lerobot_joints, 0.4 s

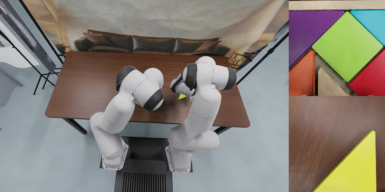R joints -3 27 -5 -142 10 169 97, 457 -295 17, 1 0 -100, -93 -37 -1, 78. L joints -58 28 21 -140 -34 162 -113, 394 -13 25, -2 1 -100, 48 88 0, 32. Camera -190 37 1125, 48 0 -88, 4 -100 2
{"right_j1.pos": -3.0, "right_j2.pos": 26.7, "right_j3.pos": -4.5, "right_j4.pos": -141.8, "right_j5.pos": 9.6, "right_j6.pos": 168.7, "right_j7.pos": 96.9, "right_grip.pos": 100, "left_j1.pos": -58.2, "left_j2.pos": 27.5, "left_j3.pos": 21.2, "left_j4.pos": -140.0, "left_j5.pos": -33.7, "left_j6.pos": 161.5, "left_j7.pos": -112.7, "left_grip.pos": 42}

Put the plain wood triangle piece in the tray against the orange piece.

{"right_j1.pos": -2.7, "right_j2.pos": 25.9, "right_j3.pos": -4.7, "right_j4.pos": -142.4, "right_j5.pos": 9.5, "right_j6.pos": 168.6, "right_j7.pos": 97.1, "right_grip.pos": 100, "left_j1.pos": -58.2, "left_j2.pos": 27.5, "left_j3.pos": 21.1, "left_j4.pos": -140.0, "left_j5.pos": -33.7, "left_j6.pos": 161.5, "left_j7.pos": -112.7, "left_grip.pos": 38}
